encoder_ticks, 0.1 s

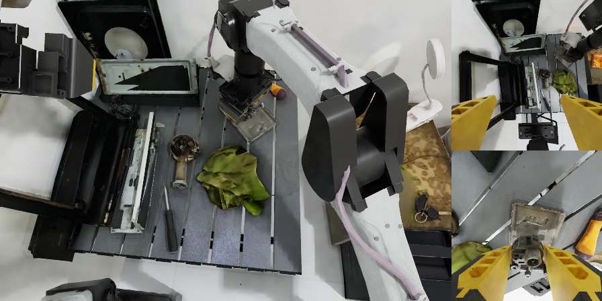R joints 30 148 140 -78 -2 -22, 438 31 48, 4 7 -100, 79 -62 -1, 46. L joints 12 76 98 -83 7 12, 275 267 318, 50 -2 -87, -3 -100 0, 94. Camera 67 9 560, 44 9 -89, 10 -99 -5
2385,3728,3636,1158,2027,1800,46,2181,2912,3168,1099,2130,2185,94

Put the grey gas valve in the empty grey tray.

2375,3741,3657,1156,2030,1811,0,2181,2912,3168,1099,2130,2185,94
